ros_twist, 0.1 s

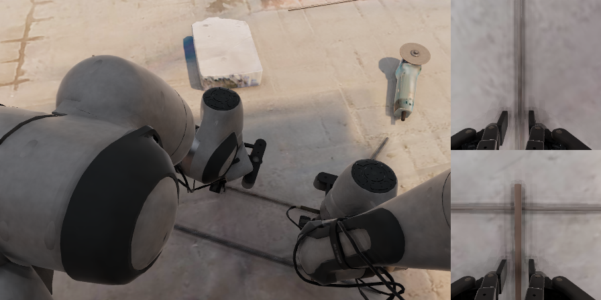R 366 -175 19, 0 0 -100, -25 -97 0, 31. L 509 74 16, -1 -1 -100, -97 25 1, 30. Camera 105 44 848, 52 3 -85, 6 -100 0

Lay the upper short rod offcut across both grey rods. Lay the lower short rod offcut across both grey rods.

right_twist: {linear: {x: -0.014, y: 0.000, z: 0.051}, angular: {x: 0.03, y: 0.07, z: 0.01}}
right_gripper: {position: 0.030}
left_twist: {linear: {x: 0.001, y: 0.001, z: 0.048}, angular: {x: 0.00, y: 0.00, z: 0.00}}
left_gripper: {position: 0.030}
